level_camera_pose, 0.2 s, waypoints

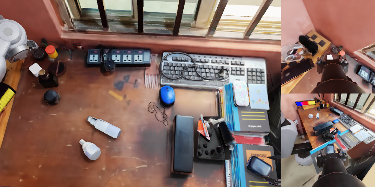R 418 869 98, -50 80 32, 55 1 84, 72. L -453 852 524, -27 89 36, 80 0 60, 70. Camera 989, 0 92 39, 100 0 0
R604717274450580532555501584072 L387713381473589536580500560070

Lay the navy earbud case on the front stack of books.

R604709275450580533555500584090
